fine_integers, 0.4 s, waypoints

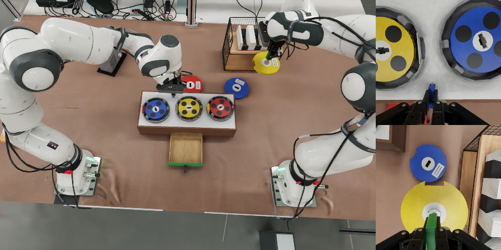R 530 -393 233, 0 0 -100, 99 15 0, 14. L 357 78 132, -2 2 -100, -2 100 2, 11. Camera -248 -16 1116, 40 1 -92, 5 -100 1
52998,-39322,23335,20522,23763,33,1355,35652,7793,13225,247,-31168,-382,1095

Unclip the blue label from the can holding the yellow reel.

53016,-39327,23336,20513,23761,41,15,35645,7299,12926,235,-31334,-45,47
